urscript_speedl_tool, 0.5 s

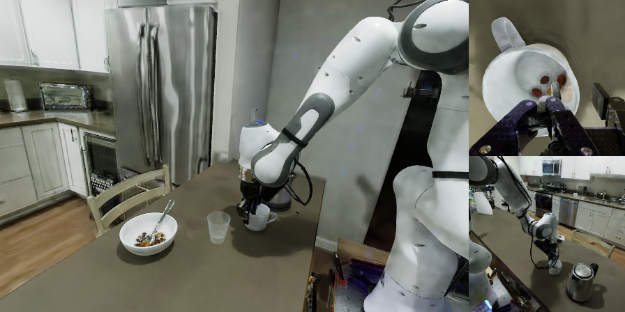R 93 473 684, 6 99 10, -58 12 -80, 38. Camera 530, 3 34 94, 100 -8 0

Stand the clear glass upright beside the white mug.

speedl(in_tool([-0.019, 0.044, -0.129, 0.00, -0.15, -0.10]), a=5)
rq_move(144)
